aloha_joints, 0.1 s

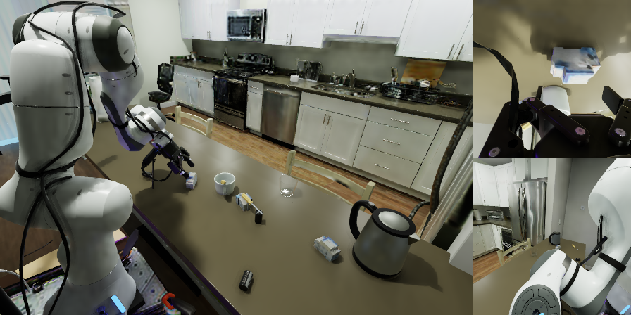R joints 39 14 3 -132 -55 129 136, 450 244 71, 39 -48 -78, 77 63 0, 88. Camera -17 -497 628, 62 61 -49, 71 -71 2
[0.679, 0.248, 0.051, -2.302, -0.960, 2.250, 2.372, 1.00]

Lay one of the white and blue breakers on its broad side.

[0.683, 0.359, 0.034, -2.267, -1.018, 2.306, 2.450, 0.99]
